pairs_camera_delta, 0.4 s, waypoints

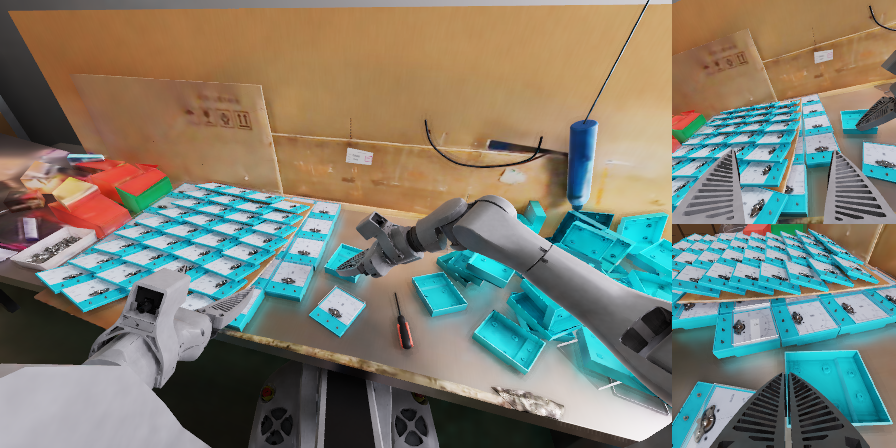R 15 125 737, -63 38 68, 45 -53 72, 3. L -220 107 502, 4 -24 97, 95 31 4, 119. Base. Camera 578, 0 -81 -59

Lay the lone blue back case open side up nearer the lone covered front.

R: position x=+0 y=+5 z=+4 grip=-3 | base forward=+0 left=+0 turn_left=+0.0
